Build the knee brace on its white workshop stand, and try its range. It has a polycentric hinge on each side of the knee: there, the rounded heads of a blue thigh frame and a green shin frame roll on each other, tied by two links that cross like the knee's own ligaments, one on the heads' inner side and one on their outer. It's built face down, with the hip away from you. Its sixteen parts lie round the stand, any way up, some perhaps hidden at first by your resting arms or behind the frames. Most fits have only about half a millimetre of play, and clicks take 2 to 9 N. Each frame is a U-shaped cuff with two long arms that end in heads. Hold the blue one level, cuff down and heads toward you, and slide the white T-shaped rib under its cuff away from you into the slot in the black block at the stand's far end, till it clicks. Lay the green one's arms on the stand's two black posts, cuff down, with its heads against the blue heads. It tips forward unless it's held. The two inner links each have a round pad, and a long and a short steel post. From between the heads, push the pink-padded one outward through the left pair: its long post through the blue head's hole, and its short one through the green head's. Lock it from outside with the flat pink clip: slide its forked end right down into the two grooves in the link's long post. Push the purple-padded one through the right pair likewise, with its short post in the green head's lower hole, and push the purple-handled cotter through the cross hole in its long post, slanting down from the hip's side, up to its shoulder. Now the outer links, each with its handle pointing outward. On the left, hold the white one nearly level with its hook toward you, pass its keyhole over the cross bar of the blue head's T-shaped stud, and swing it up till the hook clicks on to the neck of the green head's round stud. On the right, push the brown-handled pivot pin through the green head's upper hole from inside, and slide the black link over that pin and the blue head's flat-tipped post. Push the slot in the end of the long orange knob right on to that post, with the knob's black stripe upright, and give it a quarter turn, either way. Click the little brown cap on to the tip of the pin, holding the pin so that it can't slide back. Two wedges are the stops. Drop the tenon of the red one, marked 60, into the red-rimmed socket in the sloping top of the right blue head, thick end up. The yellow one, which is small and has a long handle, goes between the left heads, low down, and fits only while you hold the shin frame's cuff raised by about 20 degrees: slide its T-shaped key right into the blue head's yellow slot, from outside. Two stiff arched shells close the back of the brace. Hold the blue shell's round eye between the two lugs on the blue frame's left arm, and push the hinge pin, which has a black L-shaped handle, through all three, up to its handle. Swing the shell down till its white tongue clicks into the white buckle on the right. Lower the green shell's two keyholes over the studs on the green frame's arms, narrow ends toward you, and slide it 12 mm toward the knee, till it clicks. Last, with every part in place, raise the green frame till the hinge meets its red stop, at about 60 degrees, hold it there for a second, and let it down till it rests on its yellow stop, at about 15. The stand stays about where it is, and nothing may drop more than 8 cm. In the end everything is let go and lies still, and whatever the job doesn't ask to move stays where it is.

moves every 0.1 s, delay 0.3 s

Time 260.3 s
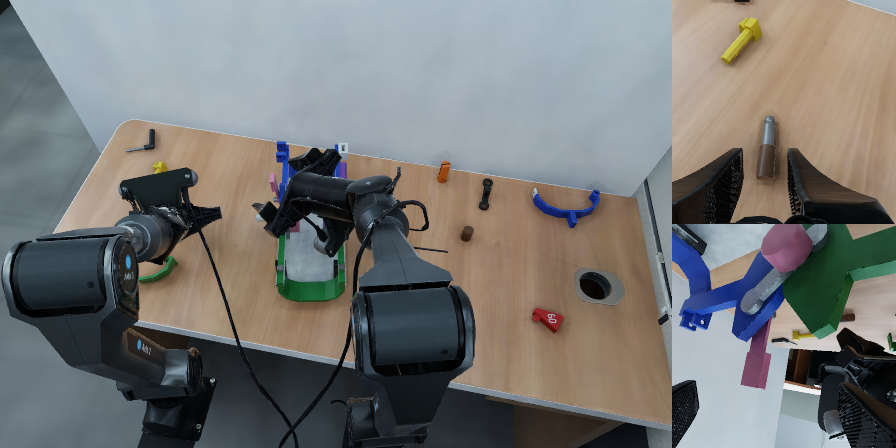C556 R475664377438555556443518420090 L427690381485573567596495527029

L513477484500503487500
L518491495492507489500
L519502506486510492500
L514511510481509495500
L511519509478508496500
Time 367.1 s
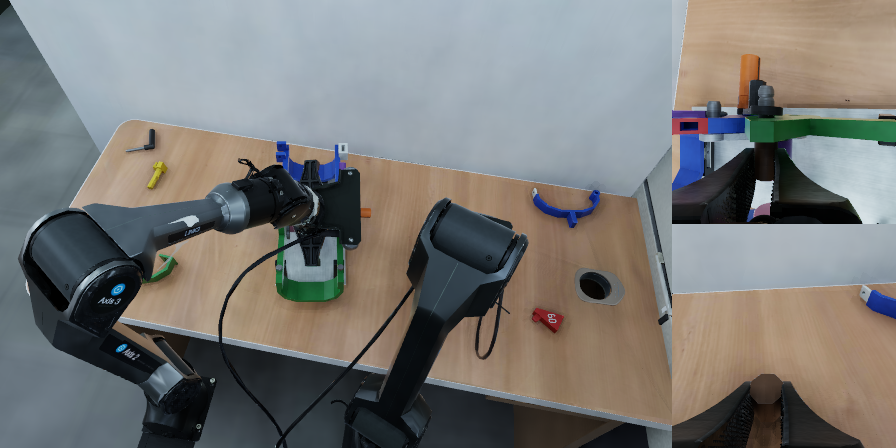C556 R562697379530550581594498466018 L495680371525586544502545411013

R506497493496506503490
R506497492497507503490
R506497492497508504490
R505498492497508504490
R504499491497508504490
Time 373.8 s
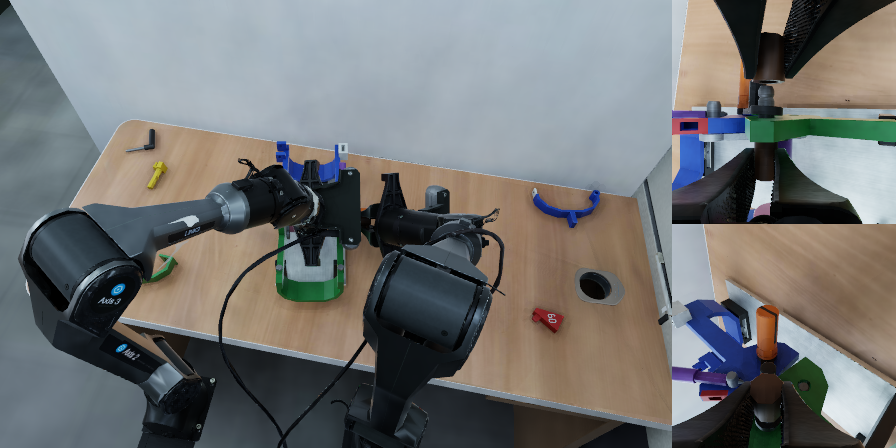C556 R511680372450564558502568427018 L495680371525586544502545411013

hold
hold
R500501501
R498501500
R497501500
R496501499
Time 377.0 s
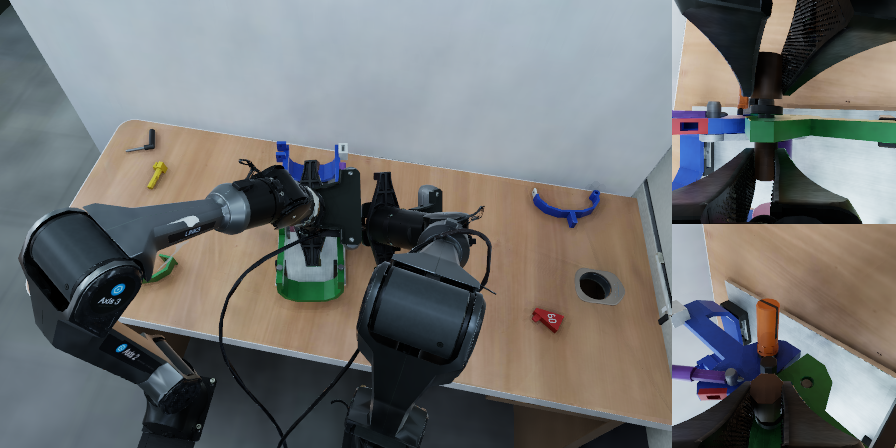C556 R508680372454566559502567426018 L495680371524586544502545411013

R497501501500499501490
R494501501500497503490 L502500500
R493500501500497503490
R493500501500497503490
R493500501500498503490
R493500501500498503490
R493500501499498504490
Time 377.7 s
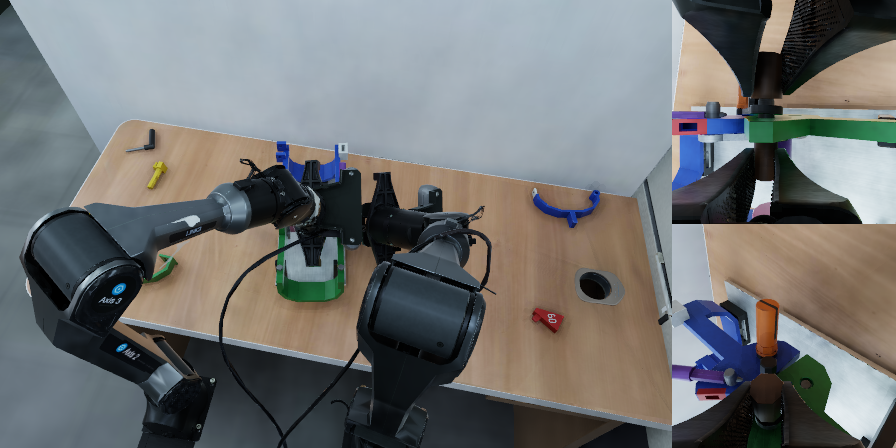C556 R508680372454566559503568426019 L495680371524586544502545411013

R493500501499498504490
R493500501499498504490
R495500501500498503490
R496500501
R496500501
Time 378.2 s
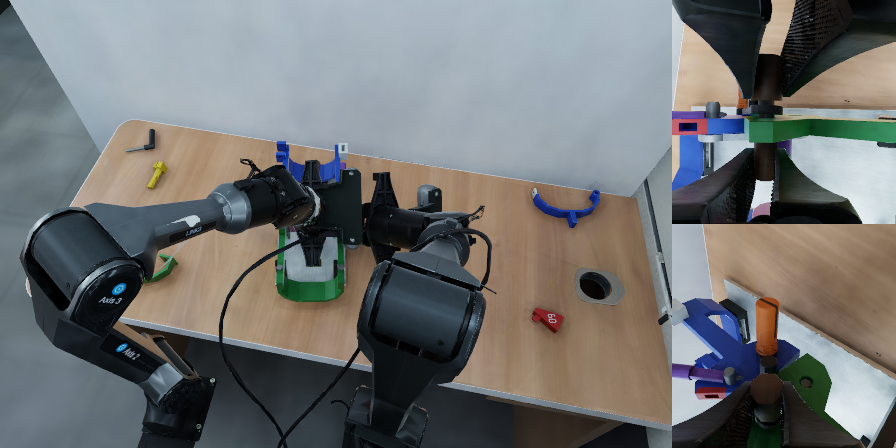C556 R508680372453566559503568426019 L495680371524586544502545411013

R496500501
R496500501
R496500501
R496500500
R496500500
R496500501
R496500501
R496500500
R496500501
R497501501500499503490 L502499500
R496501501500499503490 L502499500
R496500501
R496500501
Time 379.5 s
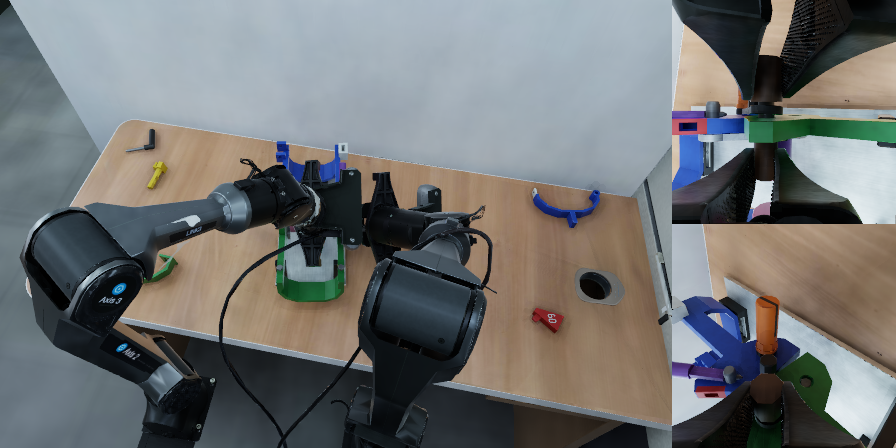C556 R508680372452565558503568427019 L496680371524586544502545411013

R496500500
R496500500
R496501500
R496501500
R496500500
R496500500
R496500500
R496500500
R495501500
R495501500
R493500500 L501500500
R491501500500498502490 L502500500
R491501501 L502500500
R491501500 L502500500
R491501500500499503490
R491501500499499503490
R491501500499499503490
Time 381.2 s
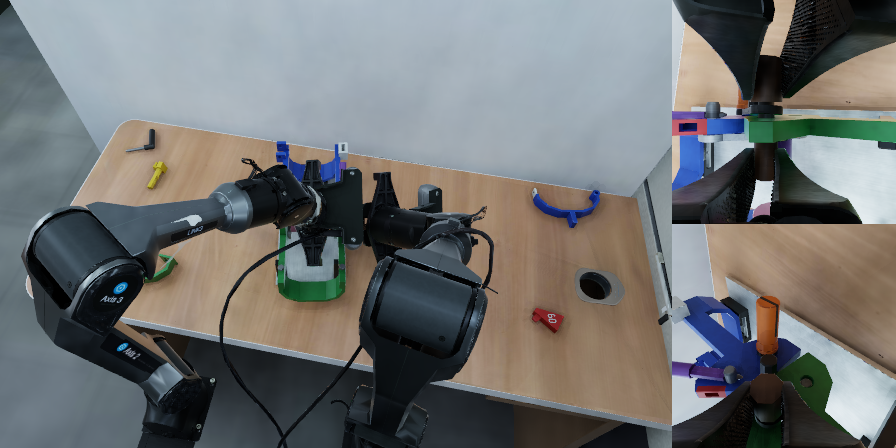C556 R508680373452565559503569427019 L496680372524586544502545411013

R491501499499498503490
R491501499499498503490
R491501499499498503490 L502500499
R491501499499498503490
R491501499499498503490
R491501499499498503490
R491500500499498503490
R491501499499498503490
R490501500499499504490 L502500499
R490500500500500504490 L503500499
R489501500500499502490 L503500499
R489501500500498500490 L503500499
R489501500499497501490 L503500498
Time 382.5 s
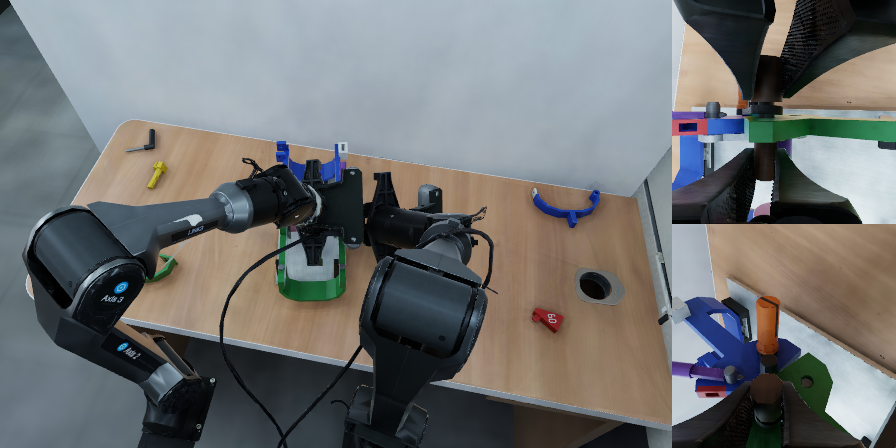C556 R508680373452565559503569427019 L496680372524586545502545411013

R489501499499497503490 L503500498
R489501499499497503490 L503500497
R489501499499497503490 L503500498
R489501499499497503490 L503500498
R489500499499497503490 L503500498
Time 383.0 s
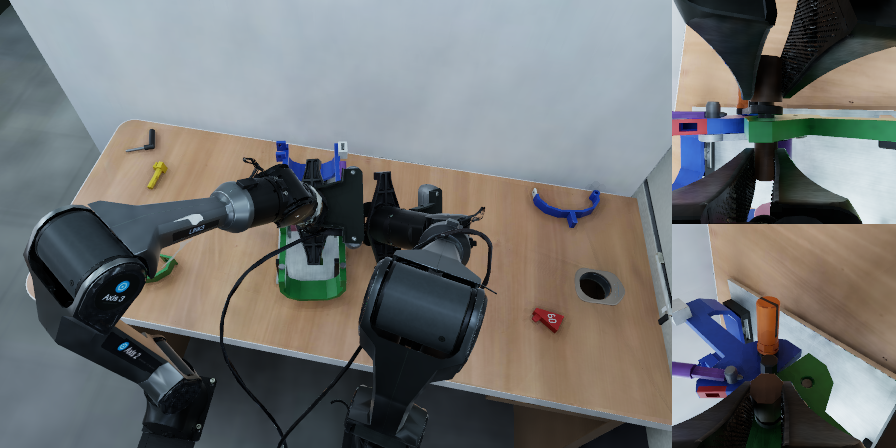C556 R508680373453564560502569428019 L496680372523586545502546411013

R489501499499497503490 L503500498
R489501499499497503490 L503500497
R489501499499497503490 L503500497
R489501499499497503490 L503500498
R489501499499497503490 L503500498
R489501499499497503490 L503500498
R489500499499497503490 L503500497
R489501499499497503490 L503500498
R489501499499497503490 L503500498
R488500499502495505490 L504500497
R487500499505494507490 L505500497
R485500498507494507490 L505500497
R484500497509495506490 L505500497
R484500497506495505490 L505500497
R484500497503495505490 L504500497
R485500497500495505490 L505500497
R488500497500497504490 L504500497
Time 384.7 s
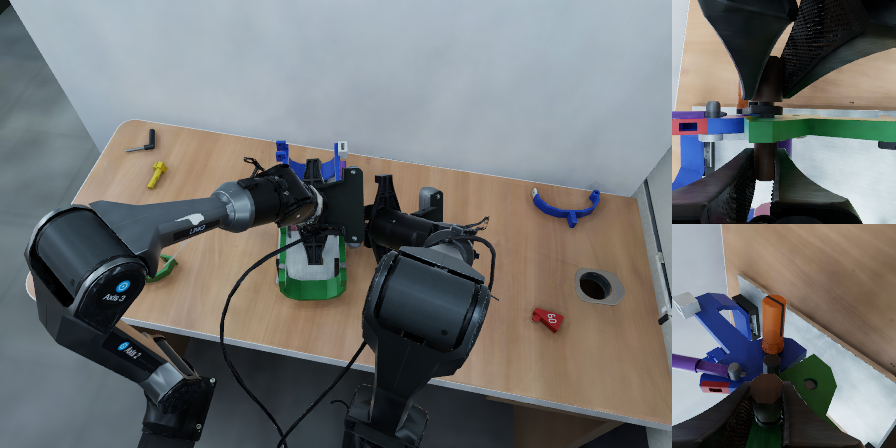C556 R508680373450558564503575434019 L496680372523586545503546411013

R488500497500497504490 L504500497
R488500497500496504490 L504500496
R488500497499496503490 L504500497
R488500497499496503490 L504500497
R488500497499497504490 L504500497
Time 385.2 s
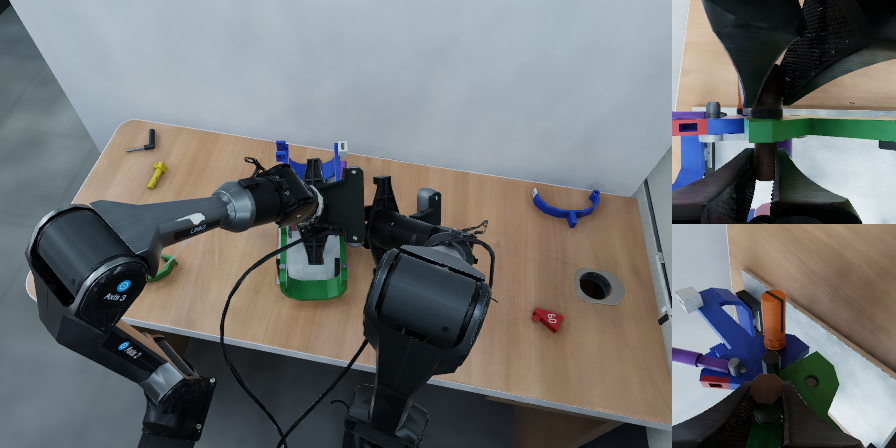C556 R507680374449556565502576436019 L496680372523586545502546411013

R488500497499497504490 L504500497
R488500497499496503490 L504500496
R488500497499496503490 L504500497
R488500497499496503490 L504500497
R491500498499497503490 L502500498
R494500498500498502490 L501500499
R497500499500499501490 L500500500500500500490
R499500500500500500490 L499500500
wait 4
R499500500500500500514 L499500500500500500514
R499500500500500500509 L499500500500500500509
R499500500500500500506 L499500500500500500507
L491502502499498502500
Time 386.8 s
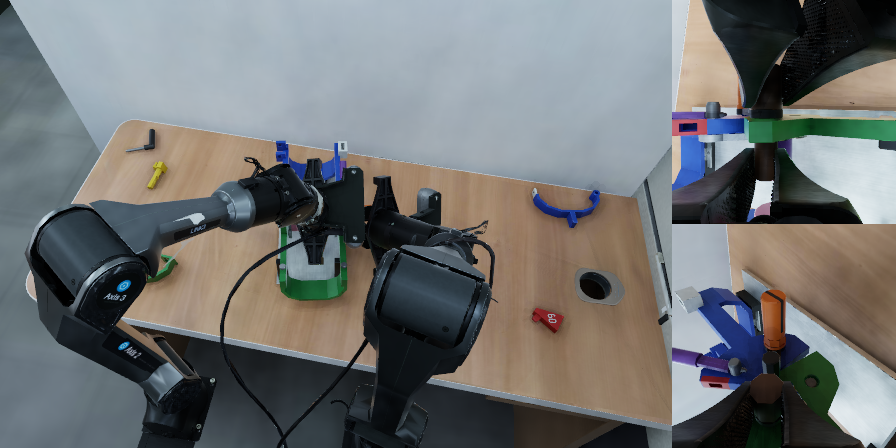C556 R507680374449556565502576436019 L496680372523586545502546411014

R503500499 L491502502499498502500
R502500499 L492502502499498502500
L492502502
L493502501
L494502500
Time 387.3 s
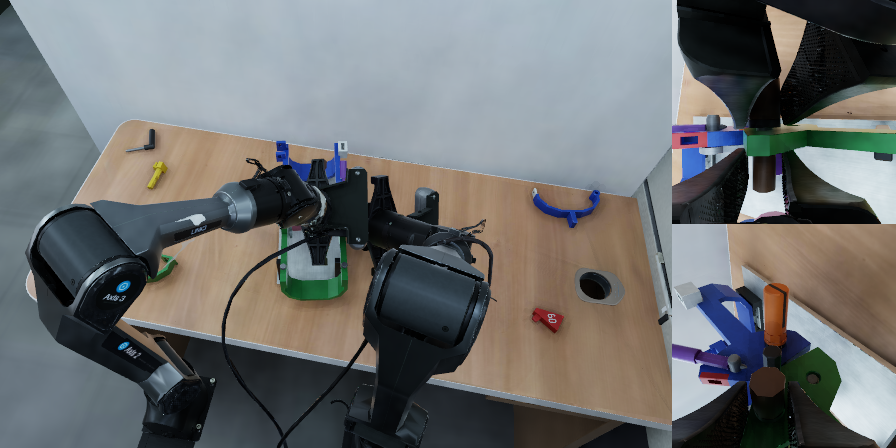C556 R506680374448556565503577436027 L498679372526586545501546411023

L495502499
L497501499
L497501499
hold
hold
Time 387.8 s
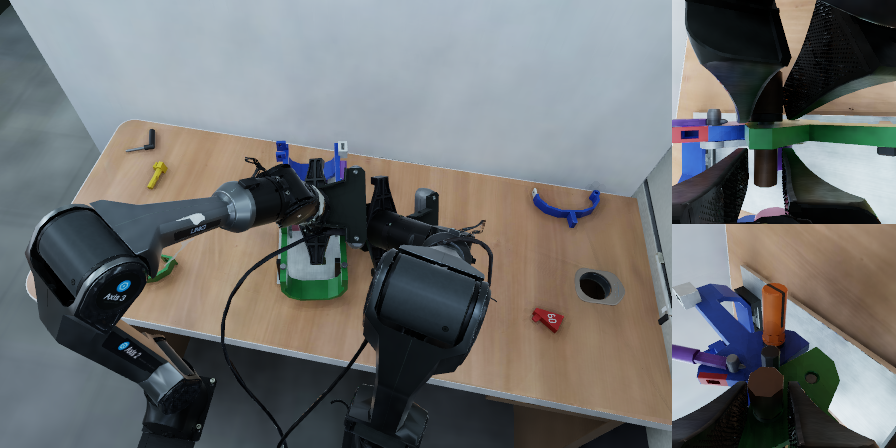C556 R506680373448556565502576435027 L497680372525586545502546411023

hold
hold
R502498498500500500535 L500497498
R504497497500500500535 L500494496
R505496495500499500522 L499490494
R504495494 L498487494
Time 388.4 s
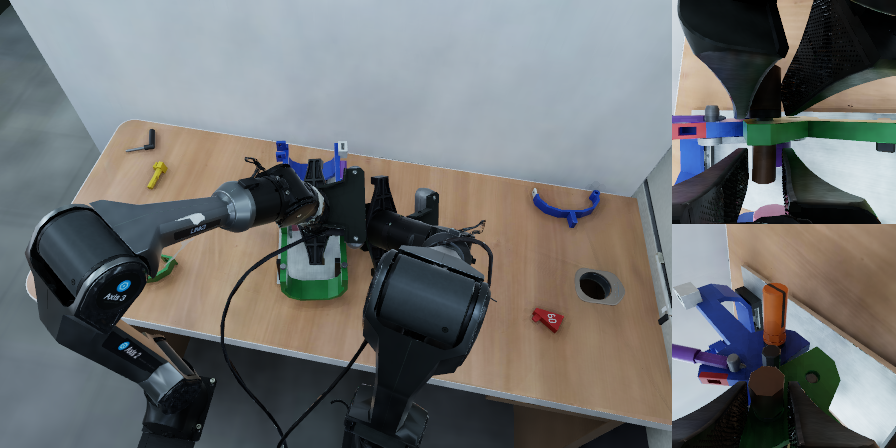C556 R506680373448556565502576436033 L497680372524586545502545411023

R502493493 L497484493
R501492493 L495483493500500499500
R502492492 L492483493500499498500
R503492490 L489484494500498498500
R505491489501498499500 L486485494500497498500
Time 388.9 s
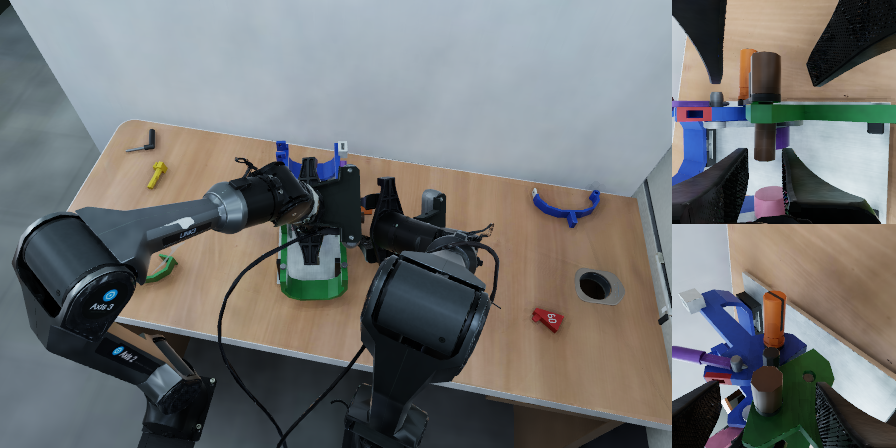C556 R509678372450557565502576435061 L494677370522587545503545411023

R506490487501496498500 L484487494500496499500
R507491487501495496500 L483489492500496500500
R508491487501494495500 L483490492500496500500
R509491487501494494500 L479489490499495499500
R509490488501494494500 L475487488499494499500
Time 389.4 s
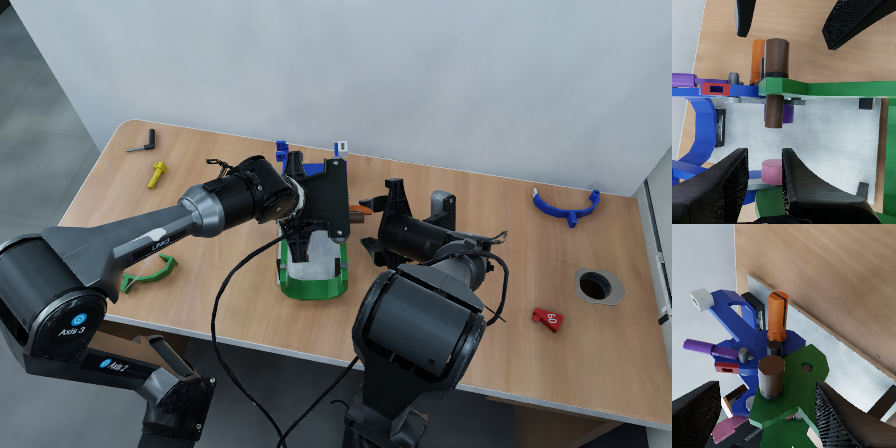C556 R512675368450557565505577436061 L489670368522586546507545411023

R512490483501494492500 L468488495499489498500
R516490479500493490500 L463490502499485497500
R521491473498492487500 L466497516499483497500
R524493468495492485500 L471503526499482496500
R523495469494493486500 L478505528500485496500
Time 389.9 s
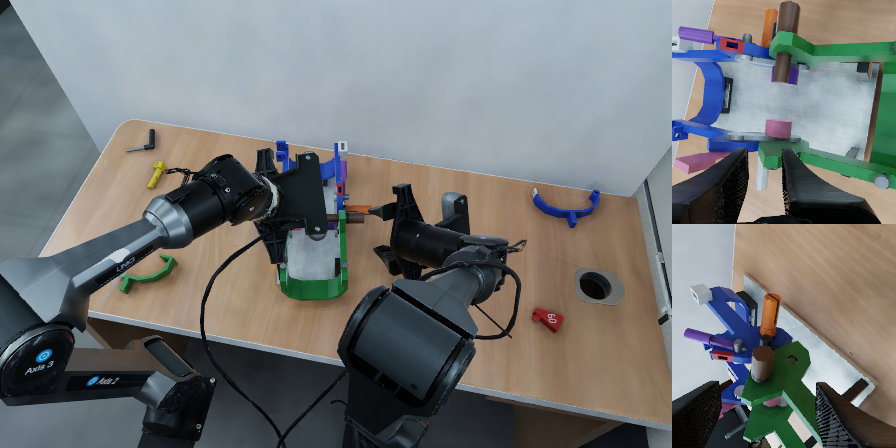C556 R517673362452561563515576437061 L479665365518586548517545412023

R526501478493492487500 L480506532501485496500
R530505487492492488500 L479505535502485495500
R531508493493491488500 L478505535502485495500
R533510493492491489500 L475506534502485496500
R535511493491491489500 L473506532502485496500
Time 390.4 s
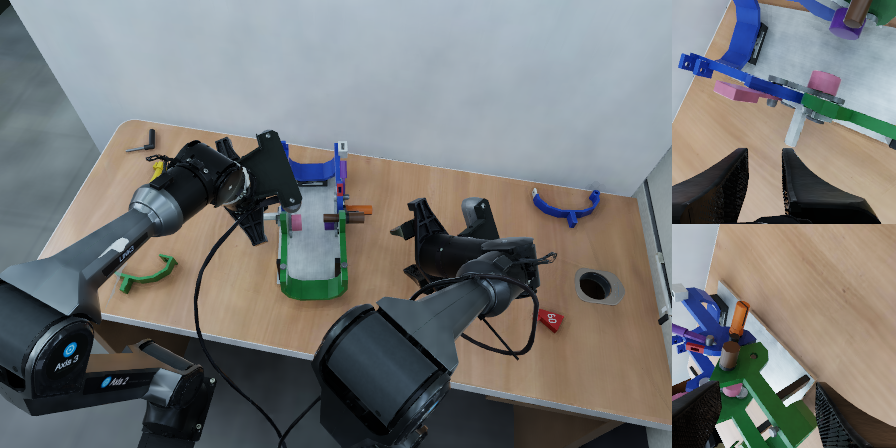C556 R527671351460574554535567435061 L466667374509587549538543418023

R536511493491491489500 L471506532502485496500
R539512491490490488500 L482503523503490496500
R542512490490490488500 L493501515503495497500
R539511490490491489500 L501499509502499498500
R540510489490491489500 L503499506
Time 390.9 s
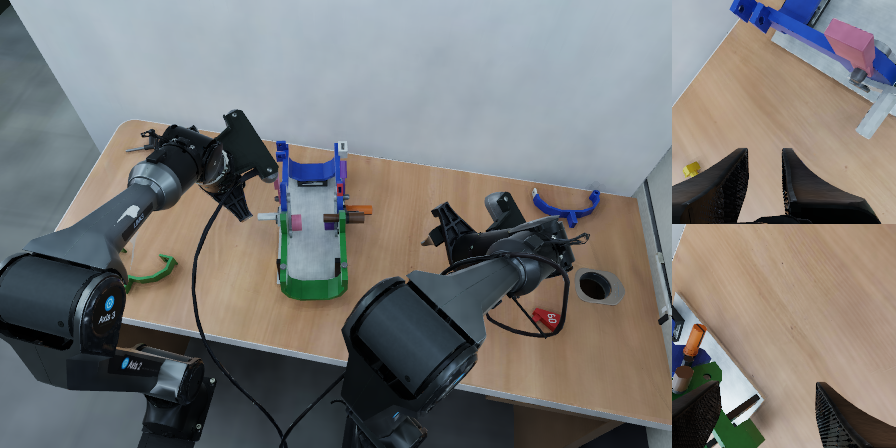C556 R542675349469586541553551432061 L452670386500586551558541430023

R541510488490491489500 L504499506
R541510488490491489500 L503499505
R542510487489491490500 L503499505
R543509486489491490500 L502499503
R544509486489492490500 L501499502
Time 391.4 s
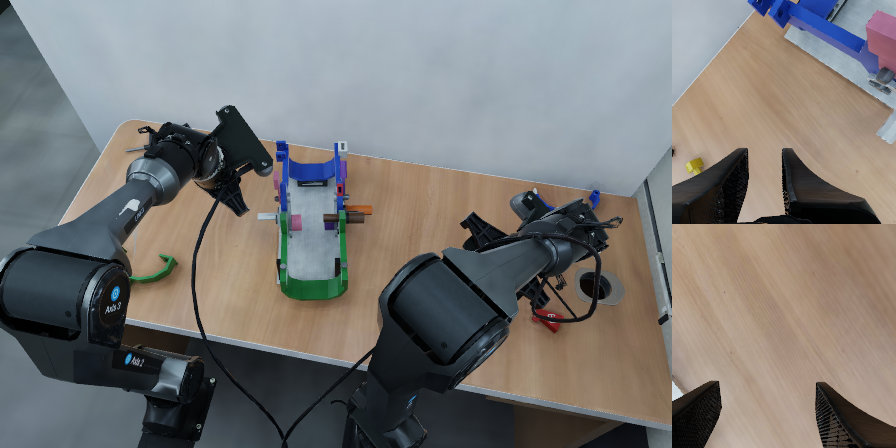C556 R559679345480594526567533434061 L452670388501586551559541431023

R544508484488492490500
R543507484488492491500
R539506485489493492500
R531505487491494493500
R522510491494495495500
